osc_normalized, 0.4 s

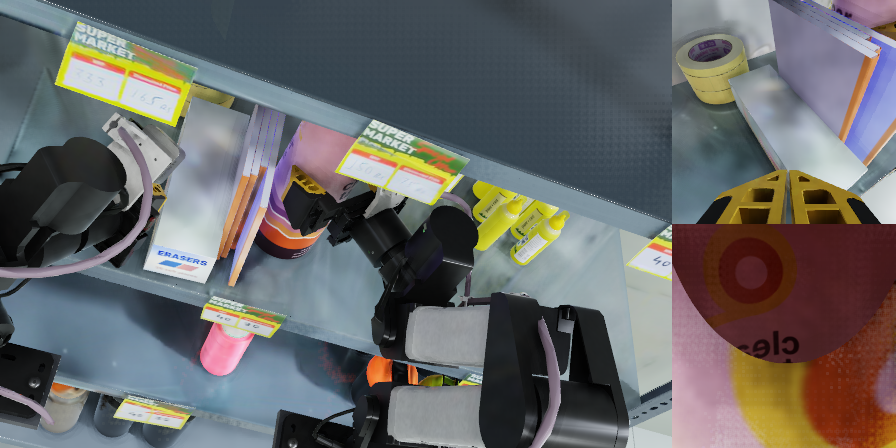R 286 -99 164, 75 66 -5, 66 -75 -2, 94. L 180 92 159, 77 -48 -42, -53 -85 0, 0. Camera -301 102 857, 57 -25 -78, 10 -92 37

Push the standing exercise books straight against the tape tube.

[-0.114, -0.093, 0.132, 0.001, -0.125, -0.045, -1.00, -0.156, -0.402, -0.219, 0.176, -0.210, -0.278, 1.00]
